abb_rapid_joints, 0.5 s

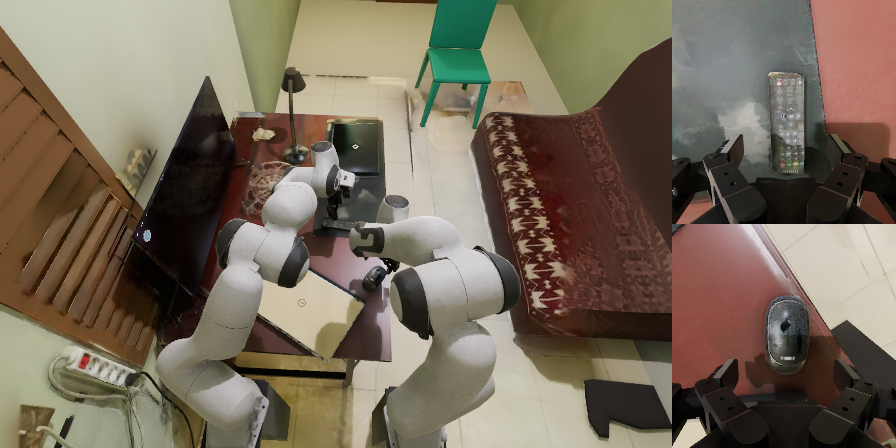R joints 26 8 -13 -140 13 142 -7, 448 -156 102, -11 8 -99, -59 -81 0, 85. L joints -30 45 14 -81 -23 124 47, 682 -3 104, -3 -15 -99, -99 16 1, 74. Camera -135 -46 1211, 56 3 -83, 5 -100 -1
T_ROB_R: MoveAbsJ [25.9,8.1,-13.3,-140.1,12.6,142.1,-6.7], vmax, fine, tool0;
T_ROB_R: g_MoveTo 84.8;
T_ROB_L: MoveAbsJ [-30.0,45.2,13.7,-80.6,-22.8,124.1,46.9], vmax, fine, tool0;
T_ROB_L: g_MoveTo 74.5;

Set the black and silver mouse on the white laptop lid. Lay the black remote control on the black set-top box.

T_ROB_R: MoveAbsJ [24.1,16.2,-10.3,-140.1,18.0,149.5,-11.0], vmax, fine, tool0;
T_ROB_R: g_MoveTo 84.6;
T_ROB_L: MoveAbsJ [-29.6,49.4,12.6,-82.2,-24.1,130.5,46.7], vmax, fine, tool0;
T_ROB_L: g_MoveTo 74.6;
